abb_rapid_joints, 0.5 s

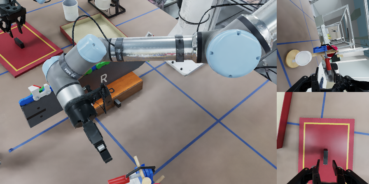R joints 65 -68 75 -75 130 -62, 640 -537 88, 0 0 -100, 100 10 0, 45. L joints -48 -165 -38 -51 -66 150, 747 343 260, 11 96 -28, 25 24 94, 44. Camera 936 621 904, -47 -46 -75, -75 66 7
T_ROB_R: MoveAbsJ [65.0,-67.7,75.1,-74.9,129.8,-62.4], vmax, fine, tool0;
T_ROB_R: g_MoveTo 44.9;
T_ROB_L: MoveAbsJ [-47.7,-164.6,-38.3,-51.4,-66.0,150.1], vmax, fine, tool0;
T_ROB_L: g_MoveTo 44.2;

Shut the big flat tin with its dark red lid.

T_ROB_R: g_MoveTo 43.8;
T_ROB_L: MoveAbsJ [-47.5,-164.7,-38.2,-51.4,-66.1,150.1], vmax, fine, tool0;
T_ROB_L: g_MoveTo 44.1;
